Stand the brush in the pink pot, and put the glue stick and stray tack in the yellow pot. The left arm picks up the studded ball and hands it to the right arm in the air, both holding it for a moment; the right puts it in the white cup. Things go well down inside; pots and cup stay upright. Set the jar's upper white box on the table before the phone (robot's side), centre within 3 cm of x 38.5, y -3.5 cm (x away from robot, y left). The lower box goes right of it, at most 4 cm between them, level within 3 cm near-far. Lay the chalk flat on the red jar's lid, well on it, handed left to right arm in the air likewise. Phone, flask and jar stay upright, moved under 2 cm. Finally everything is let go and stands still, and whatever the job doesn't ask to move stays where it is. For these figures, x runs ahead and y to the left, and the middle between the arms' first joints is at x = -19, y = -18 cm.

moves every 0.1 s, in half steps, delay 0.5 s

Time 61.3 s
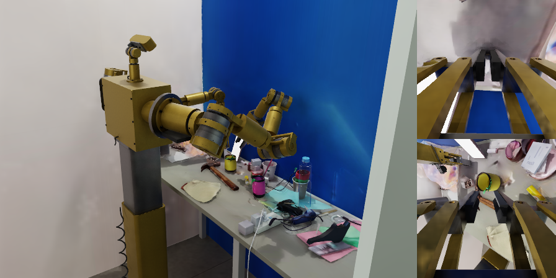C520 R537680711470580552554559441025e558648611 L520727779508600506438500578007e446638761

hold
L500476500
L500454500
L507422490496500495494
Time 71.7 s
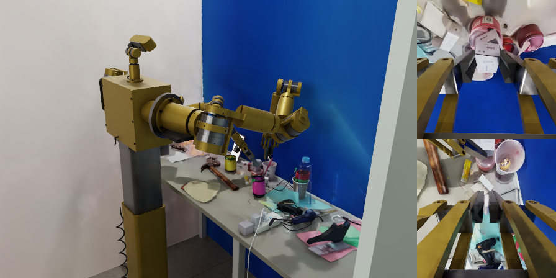C520 R570688682494598520596500528008e571628605 L561708712557581514476500597033e446643728

L503464500
L503466500
L503478500
L503492500e504496511
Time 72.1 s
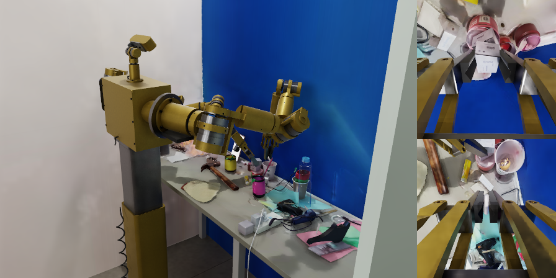C520 R570688682494598520596500528008e571628605 L560707713556581515475499597033e446642728

Le503500510
hold
hold
hold
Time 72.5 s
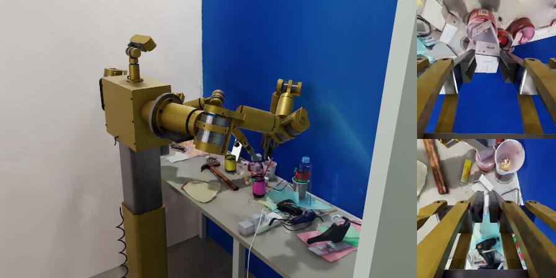C520 R570688682494598520596500528008e571628605 L561701714556581516475499597033e447640728

hold
hold
L499500494e499506502
L497496483498506499490e496512499
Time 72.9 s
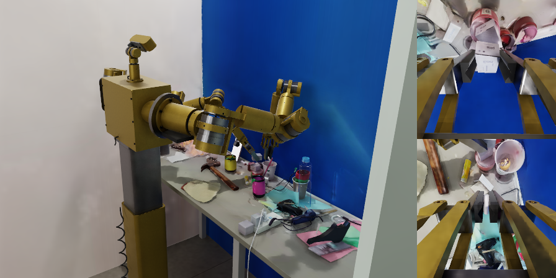C520 R570688682494598520596500528008e571628605 L561700712557581515476499597033e448639729

L495492469497514498490e491520498
L493486460494518498490e489522494
L489484454493520500490e486526489
L489476457492520497490e484528488
L489470472492520494490e478536489
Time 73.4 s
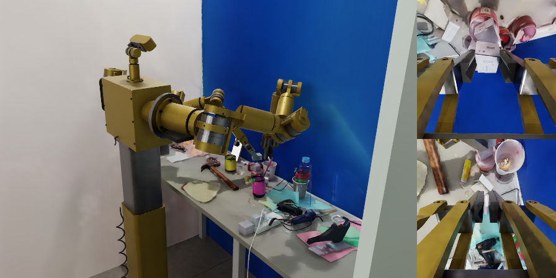C520 R570688682494598520596500528008e571628605 L561699712557581515476499597033e448639729

L486470492492520494490e474540488
L485474517492516491490e471540489
L484482545493508492490e470542490
L477496575495504494490e470538490
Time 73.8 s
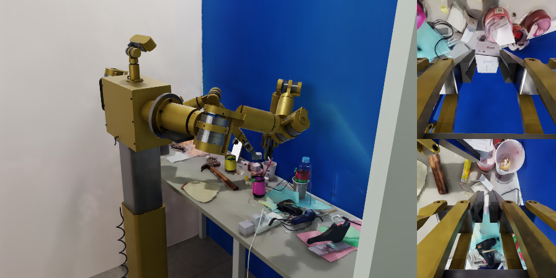C520 R570688682494598520596500528008e571628605 L560695704560580504490503600033e445644728

L470508597e467538491
L456528617498494499490e467536491
L444542630502490501490e464538491
L431558633504490505490e466534492
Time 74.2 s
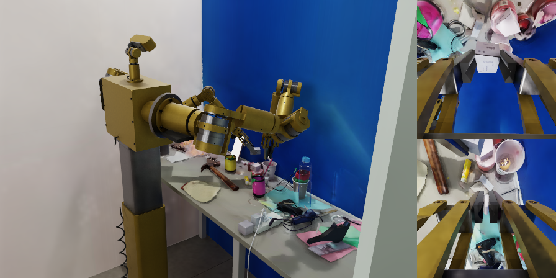C520 R570688682494598520596500528008e571628605 L557687705564576492505506600033e440651725

L424566630504488508490e468530493
L416570620503488510490e469528495
L418566601503490510490e472524494
L425558581504490508490e476520495
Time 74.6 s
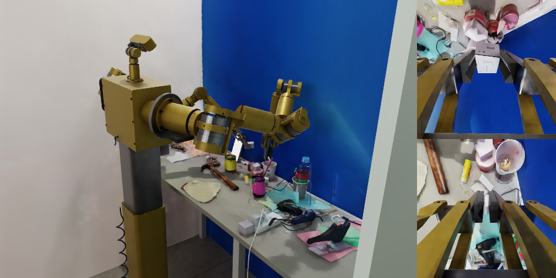C520 R570688682494598520596500528008e571628605 L550689727567574492506506600033e434659723

L440544558502492507490e481516496
L462528531501496506490e491508498
L486510512e497502500
hold
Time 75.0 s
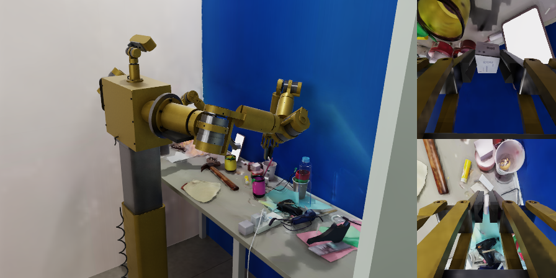C520 R570688682494598520596500528008e571628605 L534702754563578499498502600033e428665722

hold
hold
hold
L500520500
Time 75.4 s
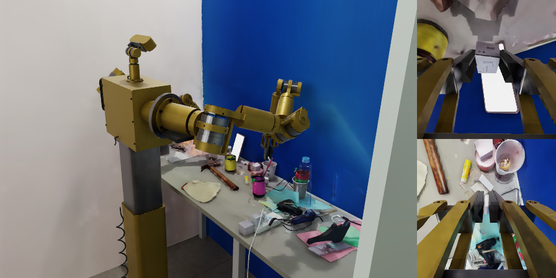C520 R570688682494598520596500528008e571628605 L523710765559581504493500600033e425667722

L500538500
L497554498e469536522
L497560498e462542531
L492552507
L492536504
L497516500500500500514
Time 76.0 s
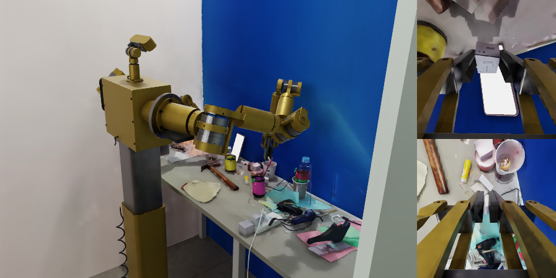C520 R570688682494598520596500528008e571628605 L523713766559581504493500600033e423669722

L498506499500500500512e491510518
L500502500500500500510e494510518
L499502504
hold
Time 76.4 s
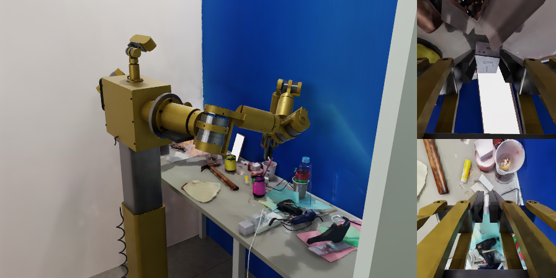C520 R570688682494598520596500528008e571628605 L523723766559581504493500600033e418674725

hold
hold
hold
hold
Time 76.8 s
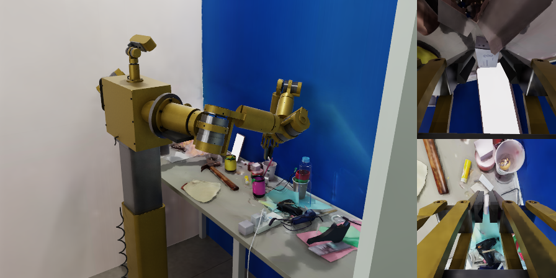C520 R570688682494598520596500528008e571628605 L524724766559580504493500600042e416676727

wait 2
L500470500
L500440500
L517410480501498498500e533482519
L531394461501494498500e541474515
L543396445504492495508
L555398422503492492508
L563430398502490494512e533460465
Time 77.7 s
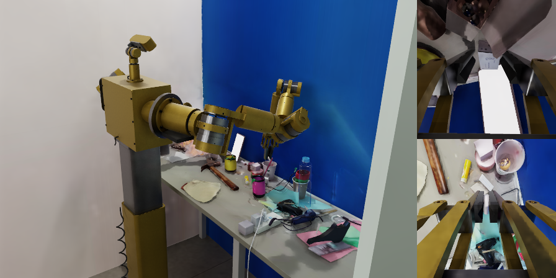C520 R570688682494598520596500528008e571628605 L522722765558581503494500600042e418675727

L570454385502488494509e525466466
L569480387504490495511
L567498383501490496507
L566512380502490494507e533470509
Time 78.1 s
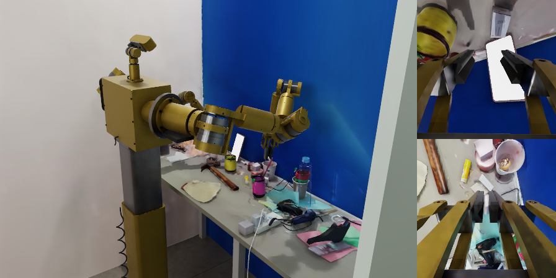C520 R570688682494598520596500528008e571628605 L528702757559581508487499599046e425669727

L566522394506490495500e545458526
L549522424505492496500
L536514455505496496500
L519506477
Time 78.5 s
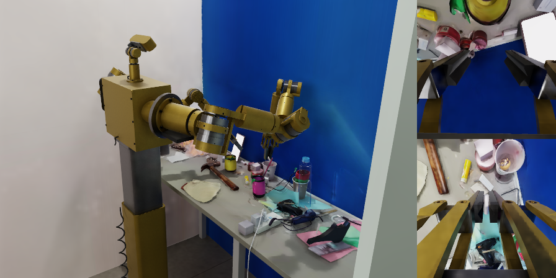C520 R570688682494598520596500528008e571628605 L542695734560578515476500597058e431661719

L507494500
hold
hold
hold
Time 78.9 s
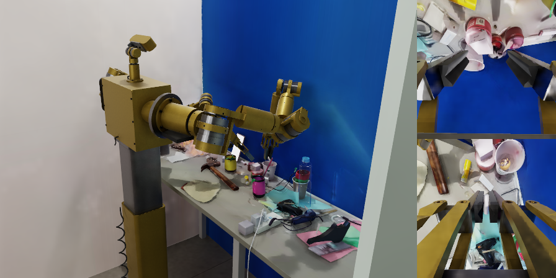C520 R570688682494598520596500528008e571628605 L554700713562576520468501595062e438654721

hold
L514520505
L526538509
L524546511
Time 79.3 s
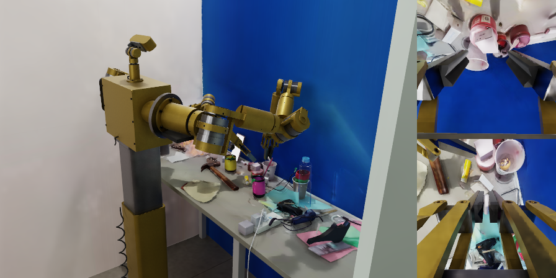C520 R570688682494598520596500528008e571628605 L555700712562575521468500595062e440652722

L524546511e513482510
L518544509e513484510
L516534512
L506518505502500501460
L499504502502500501460
L500496500500500500460
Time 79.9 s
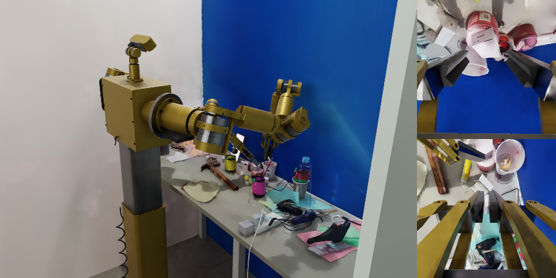C520 R570688682494598520596500528008e571628605 L560708713562575521469500595062e441650723

L497496498500500500464
L498498499500500500465
L498500499500500500466e506498512
L500484500500498500466e509492514
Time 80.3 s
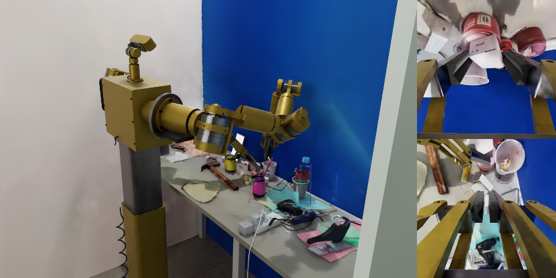C520 R570688682494598520596500528008e571628605 L563714715562575521469499595044e442649724

L503464502
L503460502
L503464500
L503480500
